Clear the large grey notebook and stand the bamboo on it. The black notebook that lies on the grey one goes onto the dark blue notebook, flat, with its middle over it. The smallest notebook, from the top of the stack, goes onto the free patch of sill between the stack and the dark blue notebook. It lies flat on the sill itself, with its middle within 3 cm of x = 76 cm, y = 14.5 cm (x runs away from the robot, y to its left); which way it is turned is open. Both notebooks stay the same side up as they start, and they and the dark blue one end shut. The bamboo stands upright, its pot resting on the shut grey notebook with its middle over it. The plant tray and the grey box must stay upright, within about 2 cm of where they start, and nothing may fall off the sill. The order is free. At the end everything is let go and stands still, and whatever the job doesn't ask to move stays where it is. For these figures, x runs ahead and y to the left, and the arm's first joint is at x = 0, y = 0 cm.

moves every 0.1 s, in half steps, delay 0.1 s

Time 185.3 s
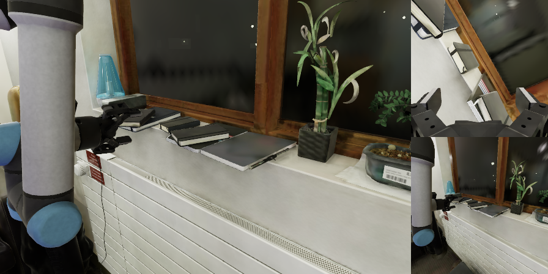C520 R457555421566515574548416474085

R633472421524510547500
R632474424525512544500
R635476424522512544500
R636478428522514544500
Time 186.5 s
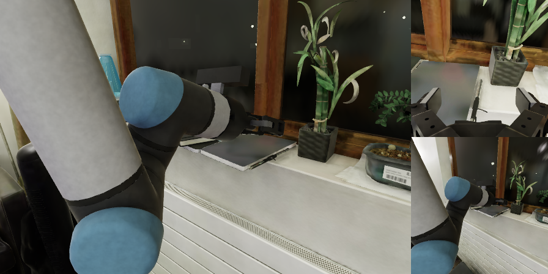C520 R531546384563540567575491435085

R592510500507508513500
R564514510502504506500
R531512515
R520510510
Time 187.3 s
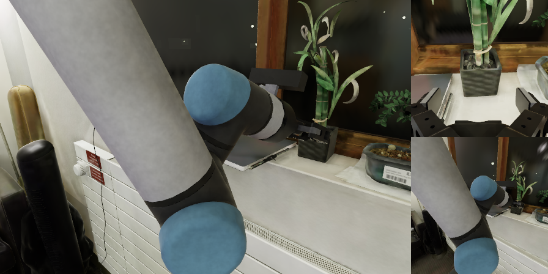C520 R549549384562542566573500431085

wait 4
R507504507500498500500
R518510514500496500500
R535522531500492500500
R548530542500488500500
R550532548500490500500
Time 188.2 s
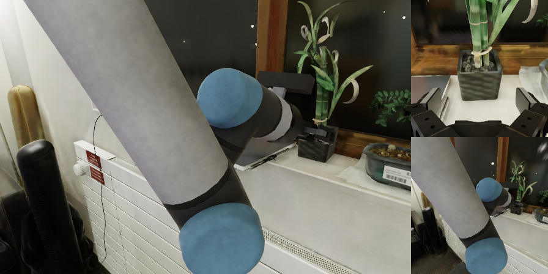C520 R553551387560542567575500433085

R542528544500494500500
R535528544
R533528543
R530524538
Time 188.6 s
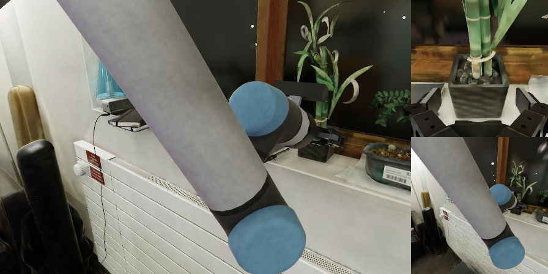C520 R561556396558542570577500436085

R525520531
R517514520
R511510515
R504506505
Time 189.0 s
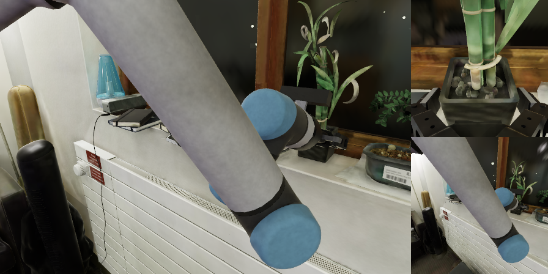C520 R565559401558542570577500436085

R501504502
R500502500501500502460
R500502500501500502460
R500502500500500500460
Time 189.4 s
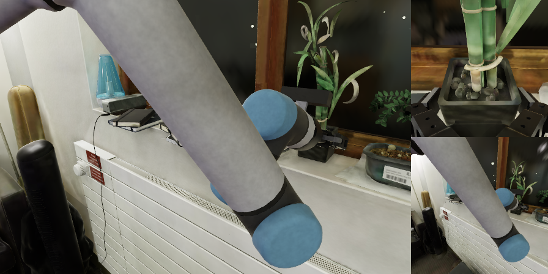C520 R565560401558542570577500436075

R499502498500498500460
R499502498500500500460
R499502498500500500460
R500502500500500500460
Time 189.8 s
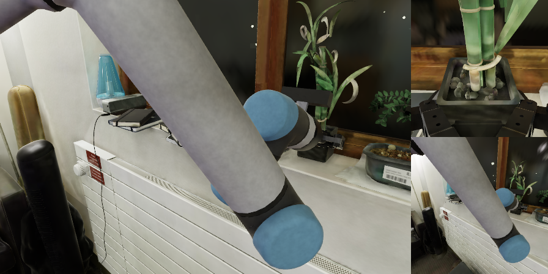C520 R565560401558542570577500436065

hold
hold
hold
hold
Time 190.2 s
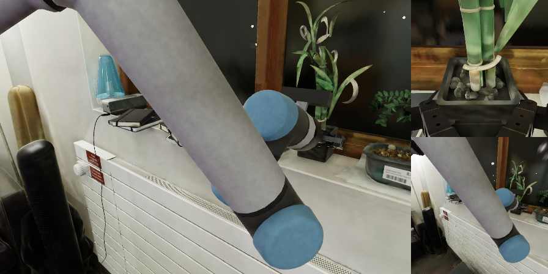C520 R565560401557542570577500437065

R495488496
R490476490
R477456489
R469442491
R448448510
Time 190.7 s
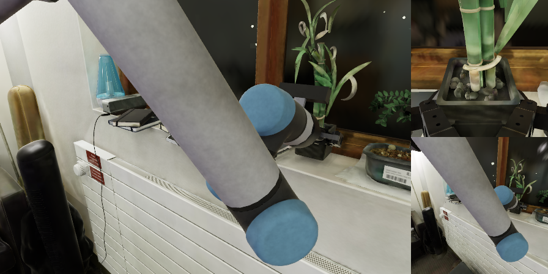C520 R562557400557543570577501436065

R434464525
R420478543
R418480547
R414482552
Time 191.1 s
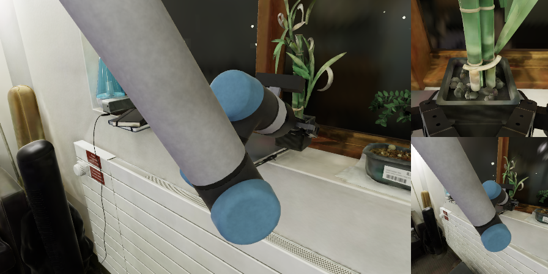C520 R550553404557544570577501436065

R415482550
R429486542
R446492532
R471502521
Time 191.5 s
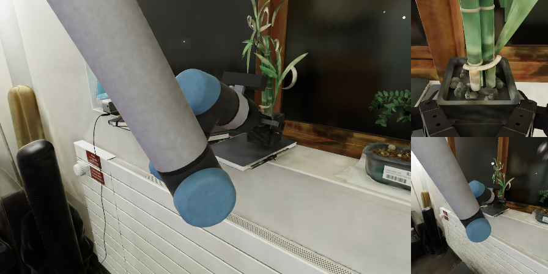C520 R536554412557544570577501437065

R483510515
R493510507
R496506505
R498500504
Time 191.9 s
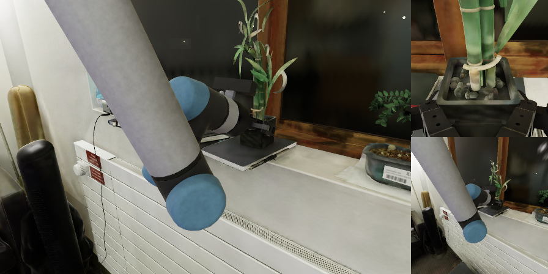C520 R532556414557543570577500436065

R500500503
hold
hold
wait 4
R500500503500500500519
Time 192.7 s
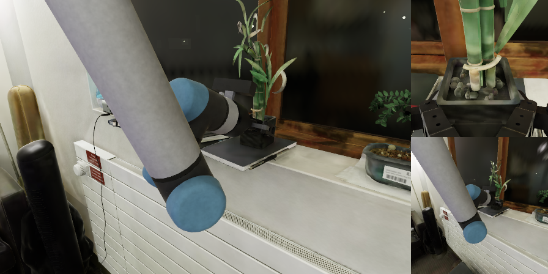C520 R532556414558542570577500436065

R500500503500500500519
R498500501500500500519
R500500500500500500513
R493492490
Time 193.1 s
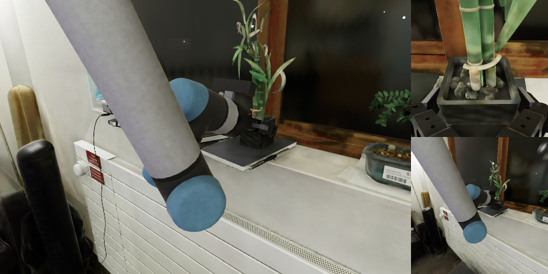C520 R532557415557542570577500437083

R487484482
R469466461
R459452443
R451442432
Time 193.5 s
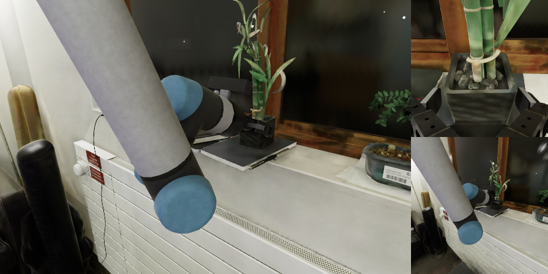C520 R528555411557543570577501437084

R451440432
R460448445
R471458457
R487472475
